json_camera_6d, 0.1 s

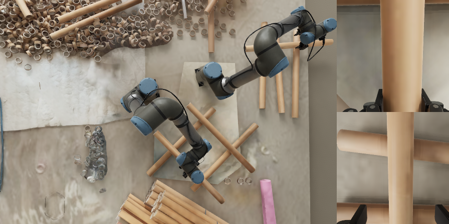R 914 -505 1617, -7 2 100, 10 100 -2, 87. L 146 388 1593, -8 2 100, 71 -70 7, 46. Camera 1663, 7 -3 -100
{"right": {"position": [0.914, -0.505, 1.617], "rotation": [0.993, -0.094, 0.075, 0.095, 0.995, -0.018], "gripper": 0.087}, "left": {"position": [0.146, 0.388, 1.593], "rotation": [-0.700, -0.713, -0.037, 0.710, -0.701, 0.071], "gripper": 0.046}}

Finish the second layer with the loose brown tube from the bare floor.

{"right": {"position": [0.911, -0.503, 1.645], "rotation": [0.993, -0.095, 0.075, 0.097, 0.995, -0.018], "gripper": 0.087}, "left": {"position": [0.145, 0.388, 1.604], "rotation": [-0.700, -0.714, -0.038, 0.710, -0.700, 0.071], "gripper": 0.007}}
